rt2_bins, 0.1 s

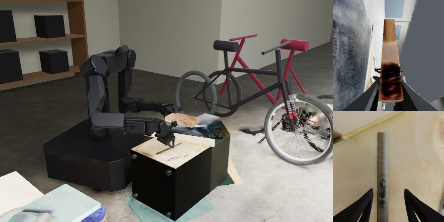R 476 -213 33, 24 40 -89, 88 -47 2, 48. L 414 74 104, 74 -67 0, 1 0 100, 31. Camera 982 -1671 802, -32 88 -34, 94 34 0

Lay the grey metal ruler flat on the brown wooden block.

0 128 128 126 128 128 128 130 128 128 128 128 128 128 255
